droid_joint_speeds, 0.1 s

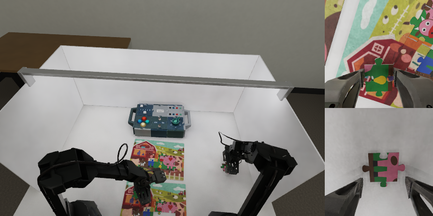R joints -15 21 34 -1 34 78, 326 -377 26, 0 0 -100, -100 3 0, 60. L joints -58 12 44 2 36 7, 152 64 41, -1 4 -100, -92 -40 0, 43. Camera -102 -35 935, 68 3 -74, 7 -100 2

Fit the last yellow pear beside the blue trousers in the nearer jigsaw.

[0.00, 0.00, 0.00, 0.00, 0.00, 0.00, 0.14, -0.73, 0.31, -0.50, -0.05, 0.26, -0.10, 0.53]
